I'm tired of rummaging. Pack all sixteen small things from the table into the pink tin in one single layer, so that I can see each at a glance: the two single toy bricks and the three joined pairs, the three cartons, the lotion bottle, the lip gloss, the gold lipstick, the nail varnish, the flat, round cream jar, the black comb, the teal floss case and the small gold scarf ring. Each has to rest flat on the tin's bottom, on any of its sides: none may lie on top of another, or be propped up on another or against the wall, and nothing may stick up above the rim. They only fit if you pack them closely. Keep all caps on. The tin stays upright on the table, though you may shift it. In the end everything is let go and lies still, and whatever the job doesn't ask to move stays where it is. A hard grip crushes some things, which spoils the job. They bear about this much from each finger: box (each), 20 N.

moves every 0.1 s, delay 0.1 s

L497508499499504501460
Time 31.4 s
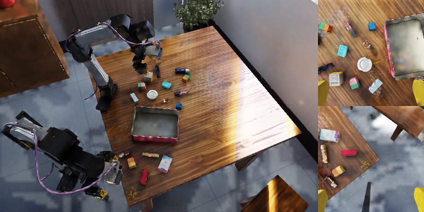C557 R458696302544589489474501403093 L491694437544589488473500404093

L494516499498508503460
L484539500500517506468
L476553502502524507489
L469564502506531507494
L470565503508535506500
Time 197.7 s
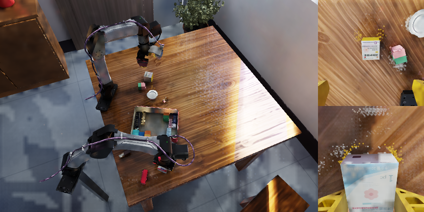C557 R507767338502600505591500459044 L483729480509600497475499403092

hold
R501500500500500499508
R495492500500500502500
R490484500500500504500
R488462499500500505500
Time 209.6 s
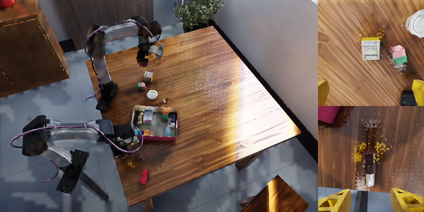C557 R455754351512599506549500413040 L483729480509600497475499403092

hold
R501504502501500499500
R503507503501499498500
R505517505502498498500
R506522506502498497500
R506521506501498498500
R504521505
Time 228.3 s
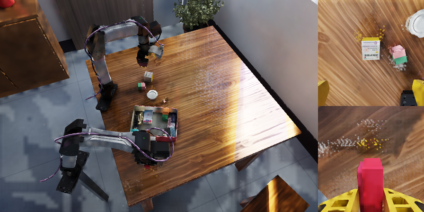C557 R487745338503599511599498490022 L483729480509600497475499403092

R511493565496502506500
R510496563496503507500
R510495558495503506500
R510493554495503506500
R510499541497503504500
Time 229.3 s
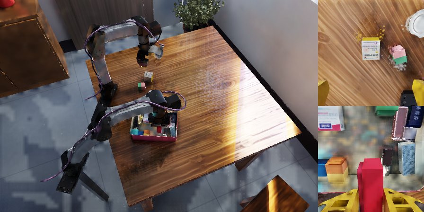C557 R500746381501600508600499495022 L483729480509600497475499403092

hold
R499497498
R498497498
R498499498
R498502498
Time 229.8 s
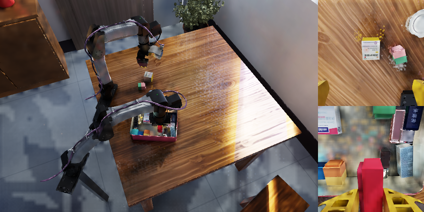C557 R501746382501600508600499494022 L483729480509600497475499403092

R498503498
R499502499
hold
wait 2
R504506501502501498500
R508512501503501497500
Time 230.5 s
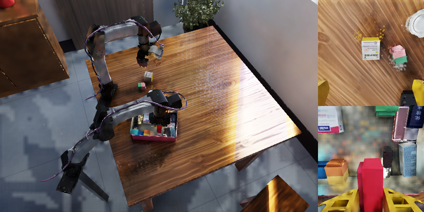C557 R500747381500600507600501493022 L483729480509600497475499403092

R508521501504501496500
R512522502505501494500
R512518502506501492500
R515508503508501490500
R515503502508501490500
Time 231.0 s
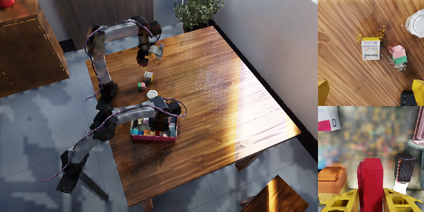C557 R497762380493600504600507493022 L483729480509600497475499403092

R516498501509501489500
R513498500508500491500
R510500499507500494500
R511499499506500494500
R509499499505500495500
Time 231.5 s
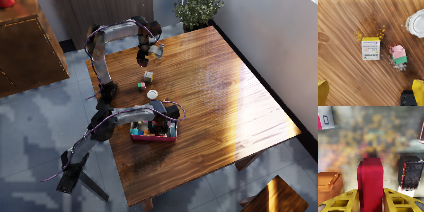C557 R497764379496600507600505492022 L483729480509600497475499403092

R512499499505500495500
R515498499505499496500
R519499498506499496500
R525500498507499497500
R522501499506499497500
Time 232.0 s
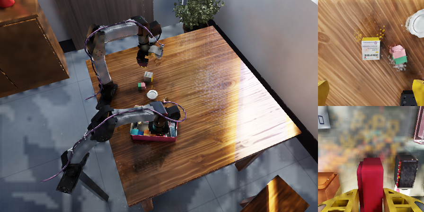C557 R499764379497600509600503491022 L483729480509600497475499403092

R517501500506499498500
R510499501506498500500
R512498501506498500500
R512498500506498500500
R510498499506498500500
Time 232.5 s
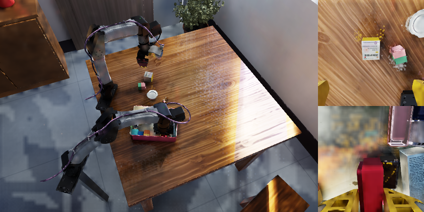C557 R506764379501599512600500491022 L483729480509600497475499403092

R508497499506498500500
R506497500505498500500
R505497501505498500500
R503498501504498500500
R502499501504498500500
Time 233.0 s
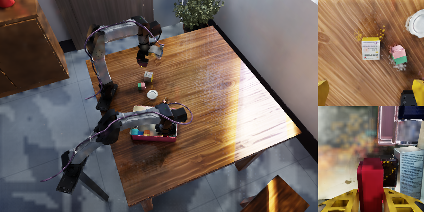C557 R508764378501599513600500491022 L483729480509600497475499403092

R502499501504499500500
R502499501504499500500
R502499501504499500500
R502500501503499500500
hold
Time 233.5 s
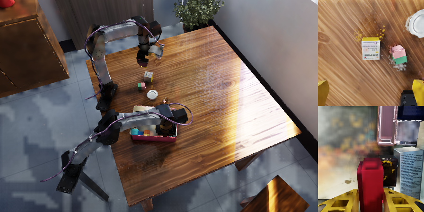C557 R508764378501599515600501492022 L483729480509600497475499403092

hold
hold
hold
hold
R502500500500500499514
R501500500500500499509
